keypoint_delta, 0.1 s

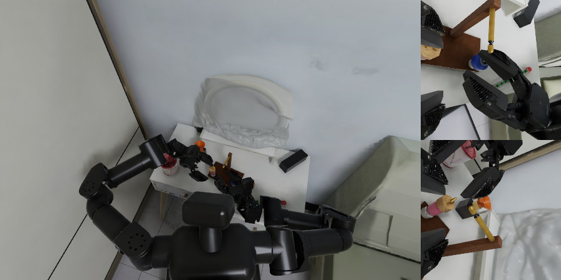R 42 1059 532, -45 26 85, 89 25 39, 50. L -21 1058 543, 70 69 -17, -33 11 -94, 61. Camera 1175, -1 82 57, 100 2 0

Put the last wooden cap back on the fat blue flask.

R531489506494531482484519488 L496505462527487515506484529
